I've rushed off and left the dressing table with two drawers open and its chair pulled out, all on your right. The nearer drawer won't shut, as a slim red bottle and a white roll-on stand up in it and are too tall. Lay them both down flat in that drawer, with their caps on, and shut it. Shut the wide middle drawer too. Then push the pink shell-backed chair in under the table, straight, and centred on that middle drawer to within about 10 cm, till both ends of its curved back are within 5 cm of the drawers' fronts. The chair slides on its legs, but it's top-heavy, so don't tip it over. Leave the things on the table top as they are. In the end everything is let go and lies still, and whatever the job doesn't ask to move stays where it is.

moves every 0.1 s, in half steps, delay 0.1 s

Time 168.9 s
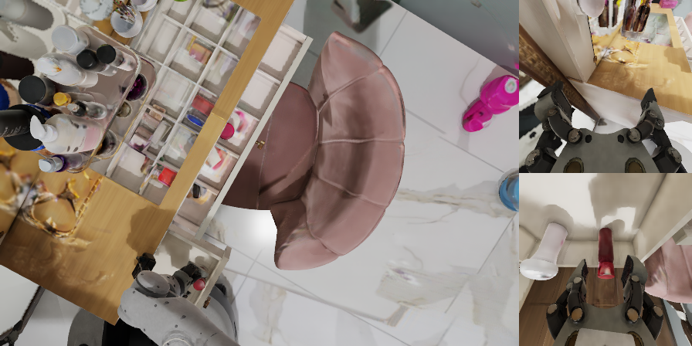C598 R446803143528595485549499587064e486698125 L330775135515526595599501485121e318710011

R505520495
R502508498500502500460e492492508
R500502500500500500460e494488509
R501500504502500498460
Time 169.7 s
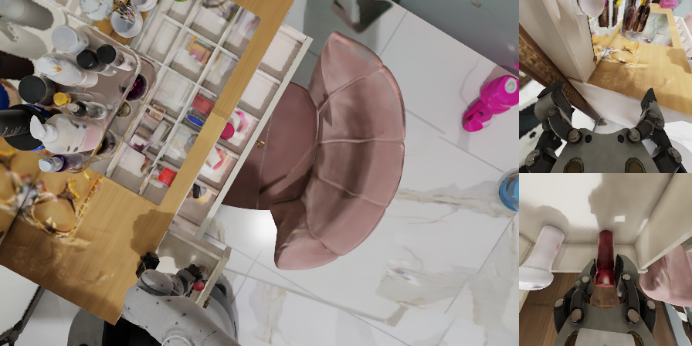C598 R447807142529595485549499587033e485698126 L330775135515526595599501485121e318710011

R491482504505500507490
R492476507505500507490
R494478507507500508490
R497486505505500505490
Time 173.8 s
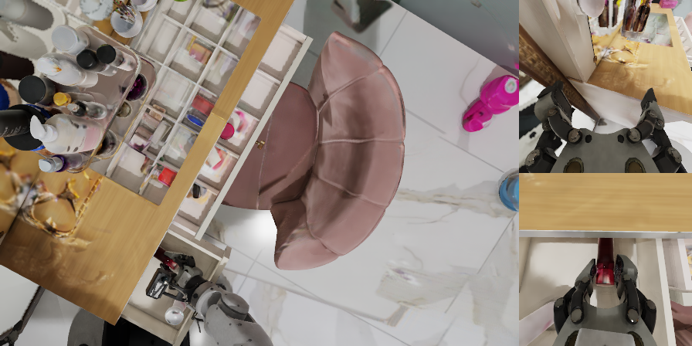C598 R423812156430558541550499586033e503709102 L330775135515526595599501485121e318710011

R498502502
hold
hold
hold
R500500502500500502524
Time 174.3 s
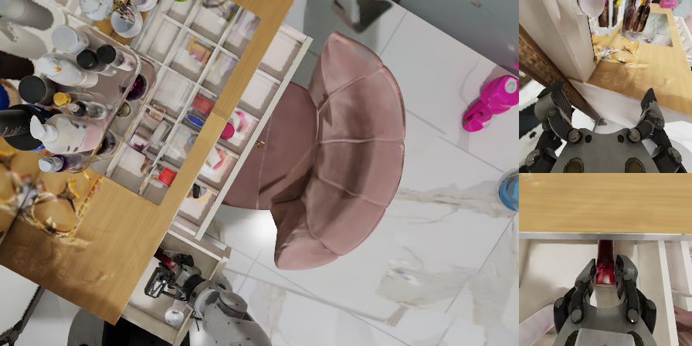C598 R423813156430558541550499587033e502710103 L330775135515526595599501485121e318710011

R500500502500500502524
R500500502500500500521
R500500500500500500505
hold
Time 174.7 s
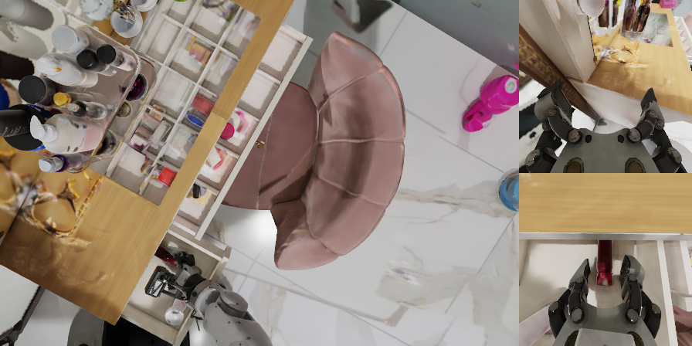C598 R423813156429558541550500586056e502710103 L330775135515526595599501485121e318710011

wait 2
R517478489
R533458481
R556436471497500493500
R564422463494500490500
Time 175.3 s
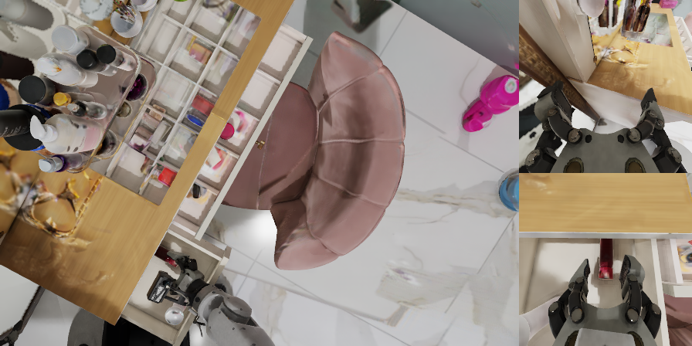C598 R426807153429558541550500587056e507705100 L330775135515526595599501485121e318710011

R540432466490502481506
R519454471484502470506
R496460472482500469507
R495462478484500470500
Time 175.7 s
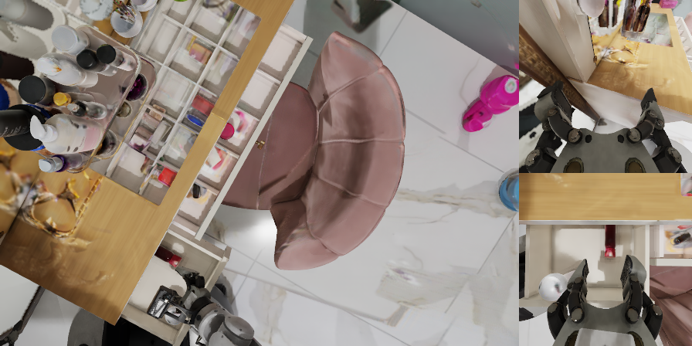C598 R433797146441573534550501586062e515694093 L330775135515526595599501485121e318710011

R492462480484498470507
R490462481484498470505
R488466481485500468506e489504520
R484468478484498470500e483510531
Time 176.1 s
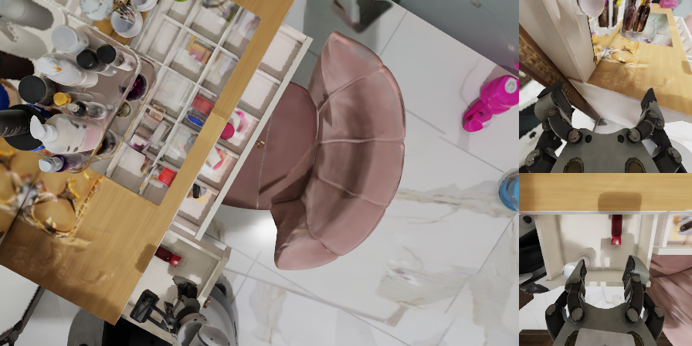C598 R433791141461589523551500586069e515690096 L330775135515526595599501485121e318710011

R481476473482498471500
R485482474482498469500
R482488478484496470500
R483494476484496470500
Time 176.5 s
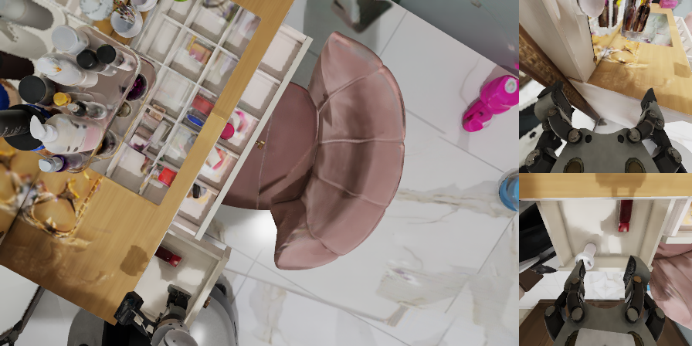C598 R432788135483598510551500586072e510693104 L330775135515526595599501485121e318710011

R485498476483498467500
R485498476483498467500
R484500478482498469500
R487502477484498472500
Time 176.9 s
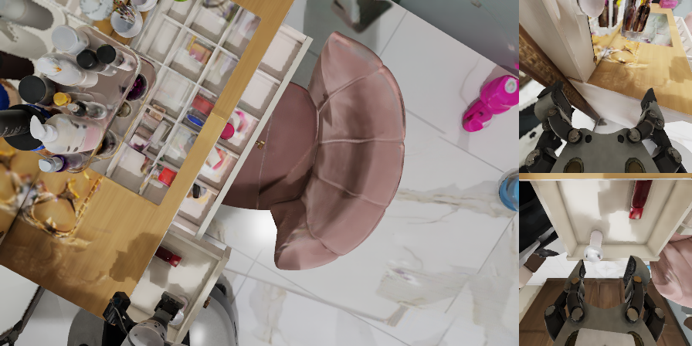C598 R430787129506600497551499586072e499695117 L330775135515526595599501485121e318710011

R491502486490498481500
R492500488491498484500e450480542
R496500489492498482500e447472544
R497500495494496482500
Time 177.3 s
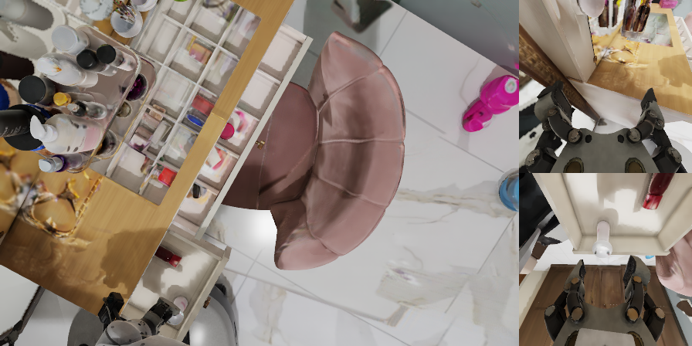C598 R429787125521597488550500586072e488695125 L330775135515526595599501485121e318710011

R497500493493498484500
R498500489493500486500e453482528
R497500487491500484500e446476531
R500500500498498489500
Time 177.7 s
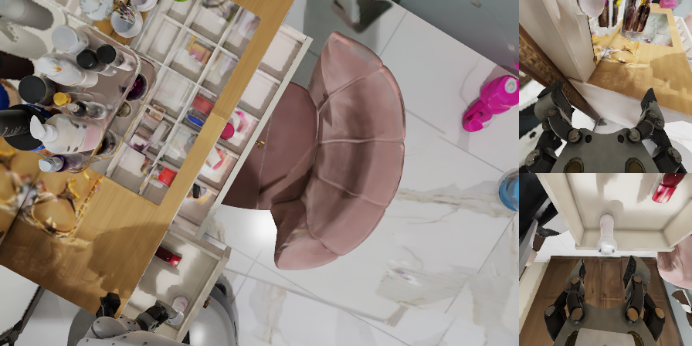C598 R428787122531593482550500587072e479693130 L330775135515526595599501485121e318710011

R499500504
hold
hold
R509520498
R516540493
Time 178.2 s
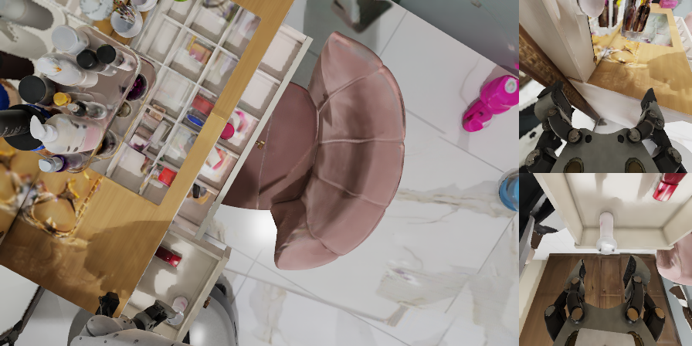C598 R428788122534592482549499587072e475692132 L330775135515526595599501485121e318710011

R521552488
R521550488e487502505
R516536491e481490510
R515526499
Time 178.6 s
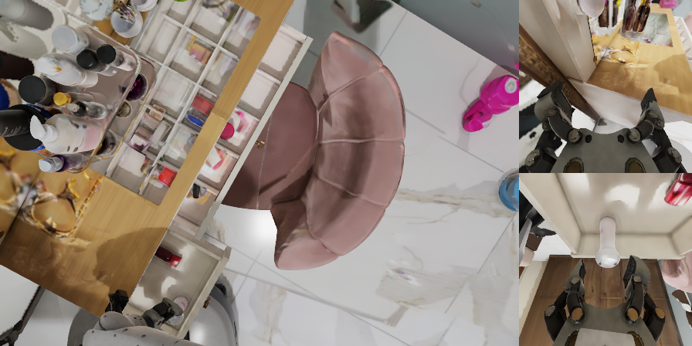C598 R431797120533593482550499587072e475694132 L330775135515526595599501485121e318710011

R511524498
R509520496
R505510497498500500460e491496504
R502504500500500500460e490492506
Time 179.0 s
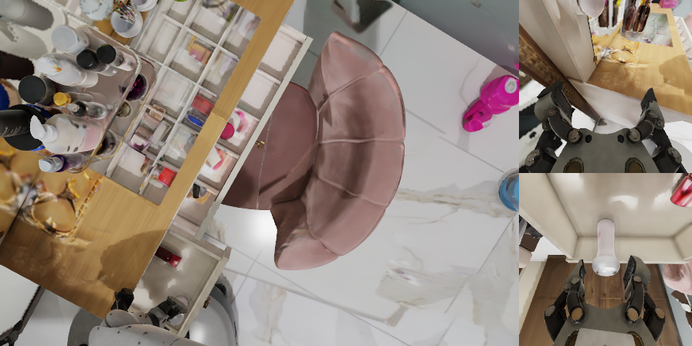C598 R433801120534592482550499587066e473694132 L330775135515526595599501485121e318710011

R502500502500498498460
R502500500500500498460
R500500500500500500460
R502500500500500500460
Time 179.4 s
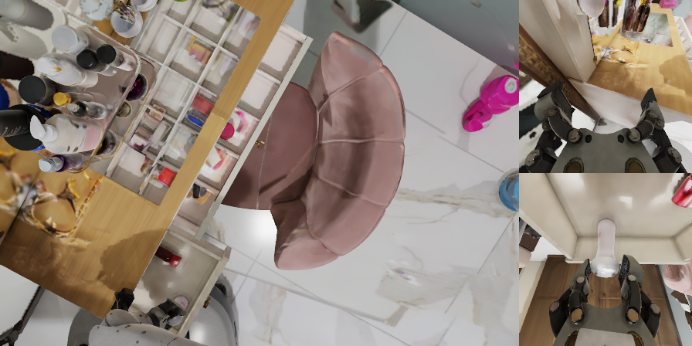C598 R433801120534592482549499587053e472693133 L330775135515526595599501485121e318710011

R497490503501500504490
R493482505505500507490
R490478506506500510490
R490478506504500509490
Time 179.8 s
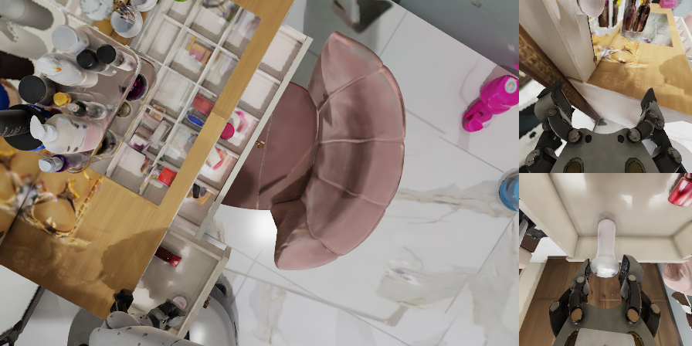C598 R432799120531593483549499587053e474692133 L330775135515526595599501485121e318710011

R495486505
R497496503
hold
Re495492503
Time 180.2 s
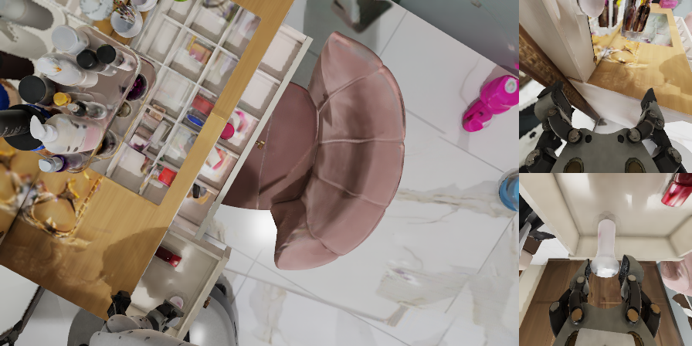C598 R432797121529595485549499587053e477690132 L330775135515526595599501485121e318710011

R498500502506500510490
R498500502511500517490e540498484
R501502496513500523490
R497504495516502530490
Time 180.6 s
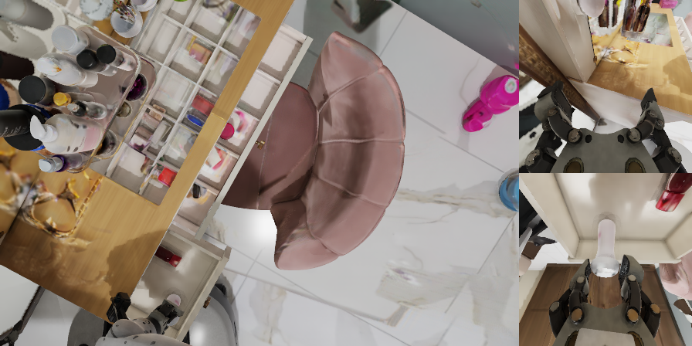C598 R431797122521597490549498587053e481689131 L330775135515526595599501485121e318710011

R499504494517502533490
R503504495517502533490
R506502493515502532490
R504504493515502532490
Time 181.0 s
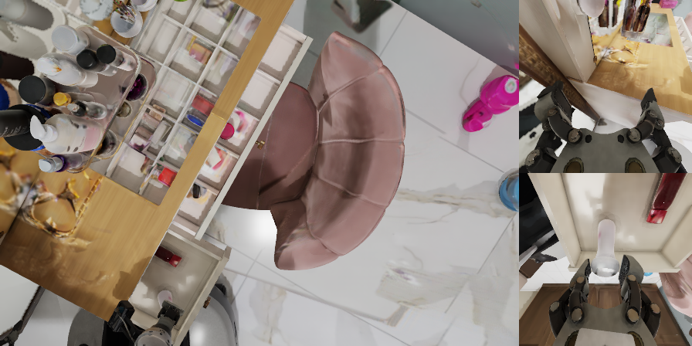C598 R429798122497600504549498587053e495688122 L330775135515526595599501485121e318710011

R504504493515502532490
R504504493515502532490
R504504493515504532490e555508428
R504506493515502532490e549510429
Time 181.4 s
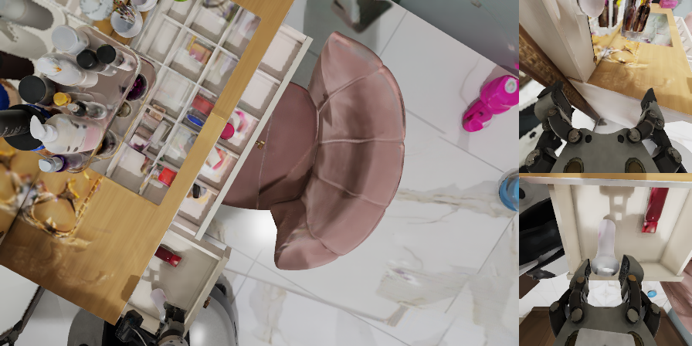C598 R428798123473595517549498587053e506688111 L330775135515526595599501485121e318710011

R504506491513502532490
R507508495516504530490
R507508495516504530490
R506508493515502532490
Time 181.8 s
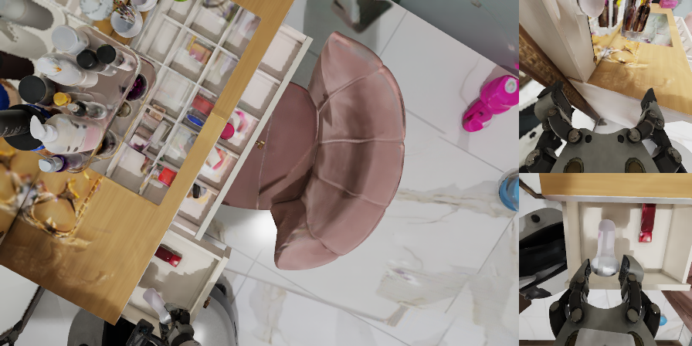C598 R427798123451582529549499587053e513690100 L330775135515526595599501485121e318710011

R505508495516502530490
R506510493516502530490
R492518498514500528490
R482528506511500523490
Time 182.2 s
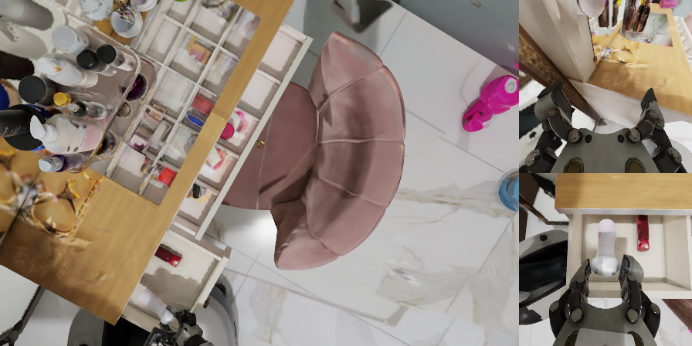C598 R427799123434565539550499586053e514694095 L330775135515526595599501485121e318710011

R459534520505500513490
R450540524
R457522517e474534515
R464518515e480530508
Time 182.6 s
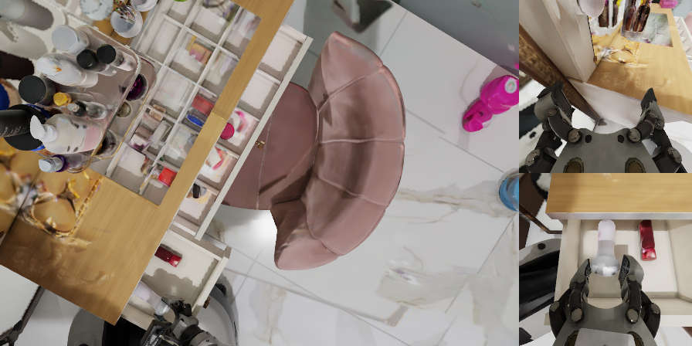C598 R420805126430558541550500586053e509702100 L330775135515526595599501485121e318710011

R468522515
R467520517
R471516512
R482510506
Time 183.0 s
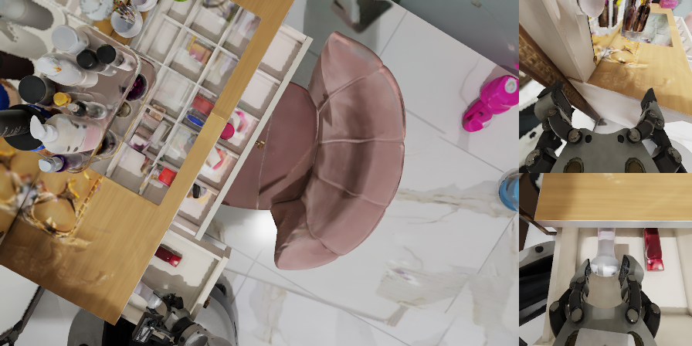C598 R415809129429558541550500586053e505707102 L330775135515526595599501485121e318710011

R486508507
R488508510
R484506509
R485506505
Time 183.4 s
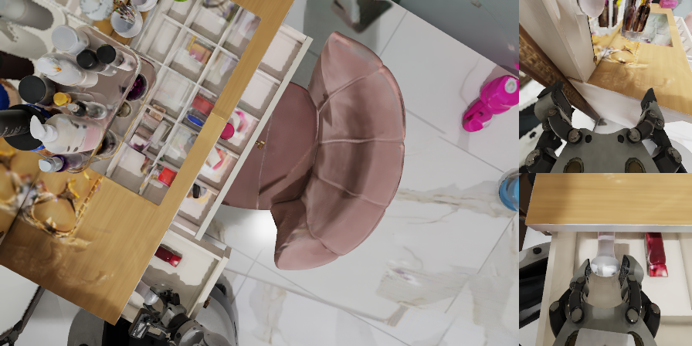C598 R412811131430558541550500586053e502709103 L330775135515526595599501485121e318710011

R487508505
R486508507
R489504506
R493502503
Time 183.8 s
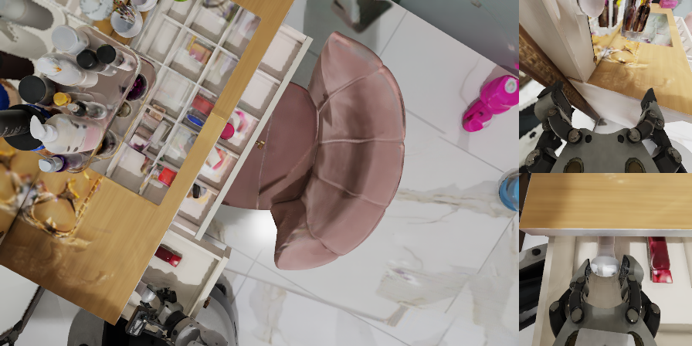C598 R410813132429558541550500587053e500711104 L330775135515526595599501485121e318710011

hold
hold
hold
R498500502500500500519
R498500502500500500519
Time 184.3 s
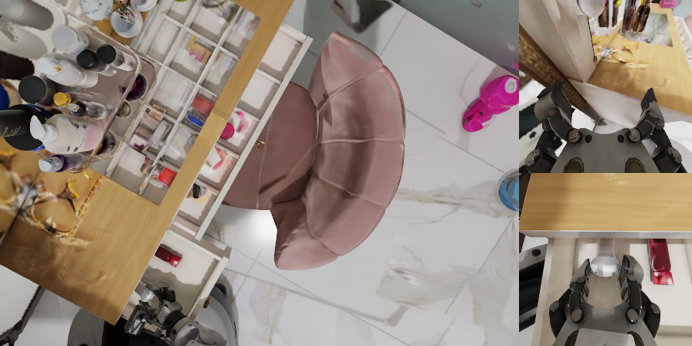C598 R410813132429558541550500587053e500711105 L330775135515526595599501485121e318710011

R500500500500500500516
hold
hold
hold
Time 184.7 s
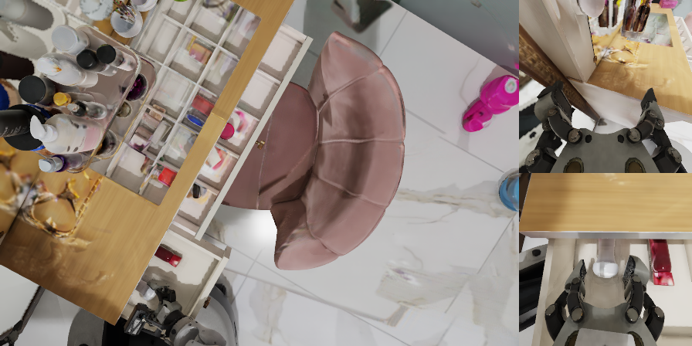C598 R409813132429558541550500587070e500711105 L330775135515526595599501485121e318710011

hold
R516478491
R533456481
R559436474499502496500
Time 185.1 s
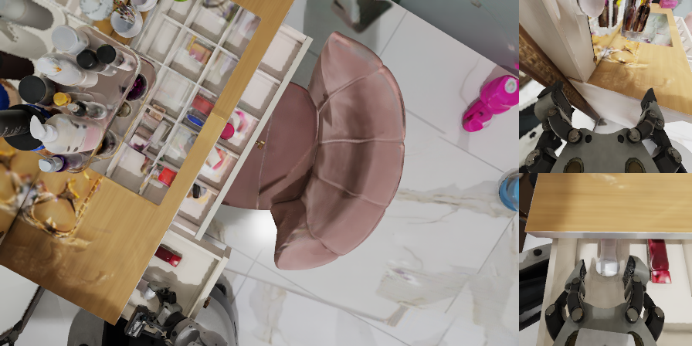C598 R411810131429558540550500587070e502708103 L330775135515526595599501485121e318710011

R576428472498502491500
R581444487494502480480
R580466501490504469480
R547478510496504481487e528464465
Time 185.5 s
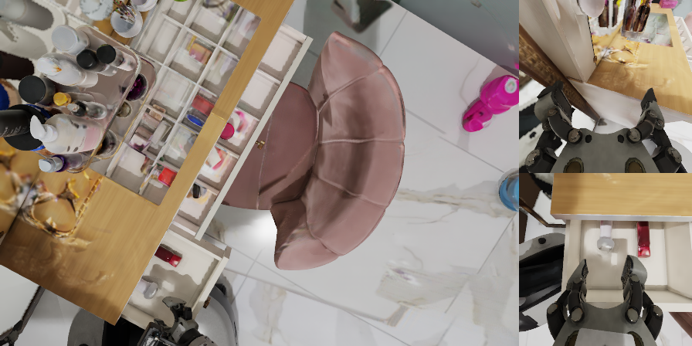C598 R425800126436567538550498587058e514695096 L330775135515526595599501485121e318710011

R543482508496502481480e522472464
R561488503490502469482
R569480511491504465473
R567478513491504465482
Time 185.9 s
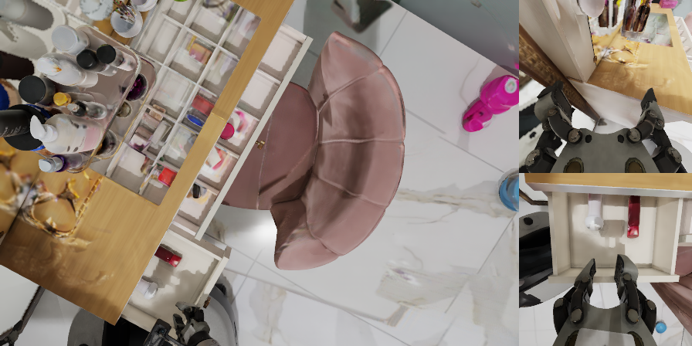C598 R437798126452581534550493586031e518688089 L330775135515526595599501485121e318710011

R570486509491504467480
R571492512493502468489
R547496508495502478495
R543504508496502483495
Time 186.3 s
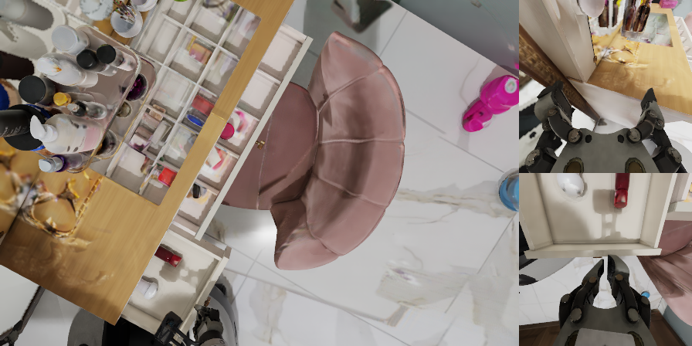C598 R451796128473592529550487586005e520684086 L330775135515526595599501485121e318710011

R558516507494502480500
R570520509495504476500
R555538512496504481500
R536558512497502485500e485528531
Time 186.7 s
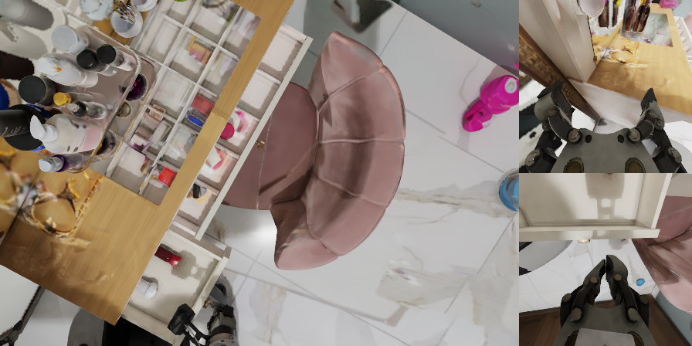C598 R462800129487596526550483585000e520684087 L330775135515526595599501485121e318710011

R529564508496500489500e482534533
R501558515497500493500
R478554526
R449532536
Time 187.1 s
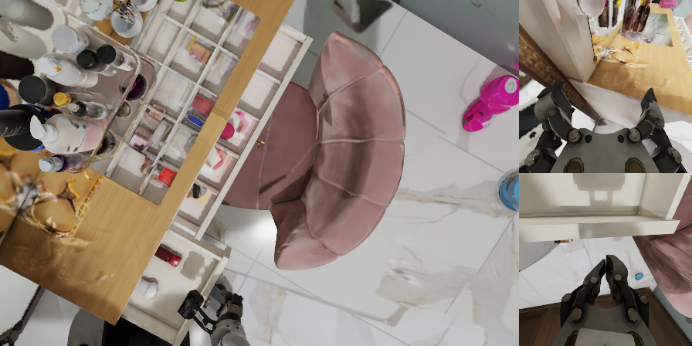C598 R467811132494597525550481585000e516689094 L330775135515526595599501485121e318710011

R438512538
R453500528
R446496531
R439498534
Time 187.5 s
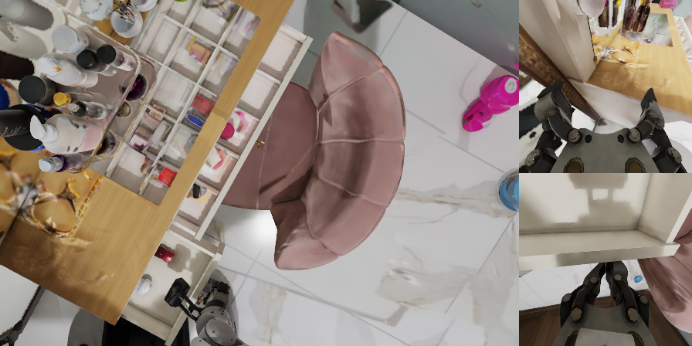C598 R458814138495597524549482585000e510694103 L330775135515526595599501485121e318710011

R428496539
R423496542e464528531
R425496541e461530528
R428498539
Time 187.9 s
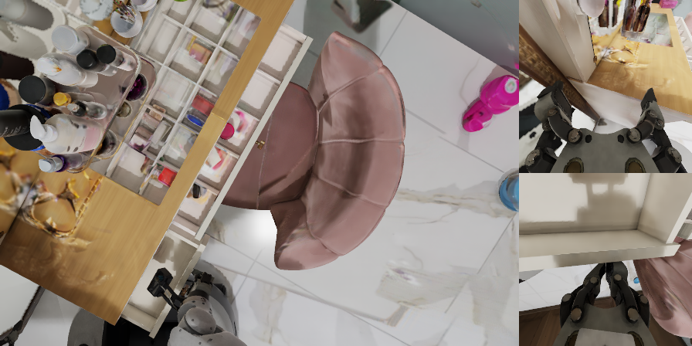C598 R447814145495597524549481585000e504698110 L330775135515526595599501485121e318710011

R428498539
R425496541
R430496538
R437496533
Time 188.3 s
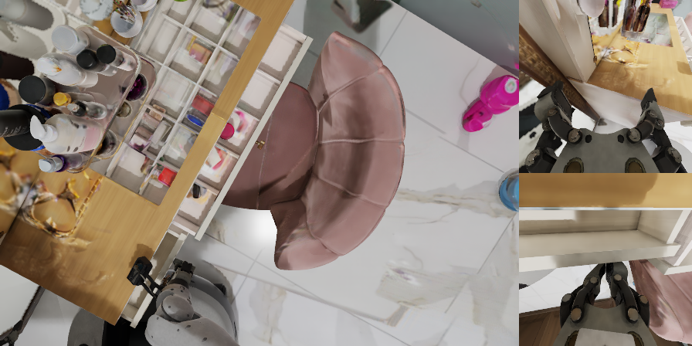C598 R434814152495597524549482585000e495703116 L330775135515526595599501485121e318710011

R443496528
R452496524
R459496520
R475498511e487512501
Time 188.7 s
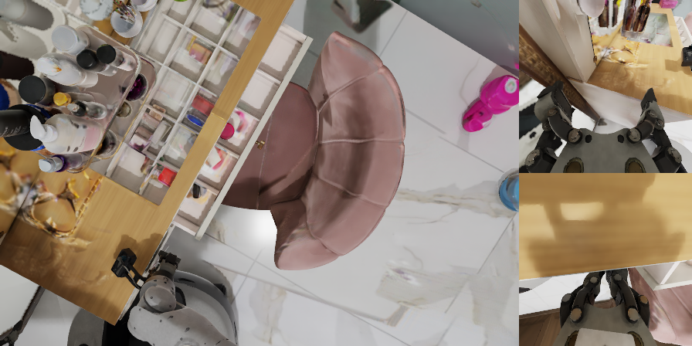C598 R426814157495597524549481585000e489705120 L330775135515526595599501485121e318710011

R485498505e497510495
R517496489
R544494479
R568496472
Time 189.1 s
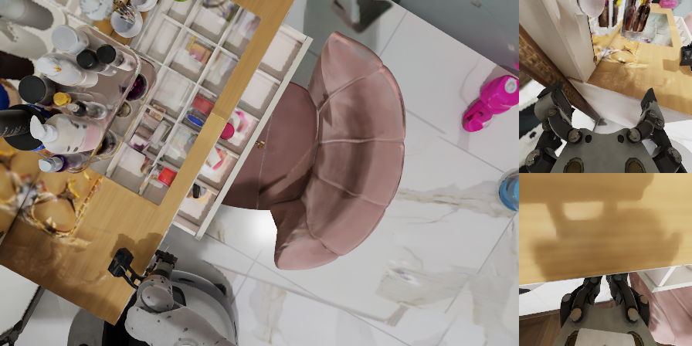C598 R426814156494597525549481585000e489706119 L330775135515526595599501485121e318710011

R574498469
R574498469
R547498480
R544494493
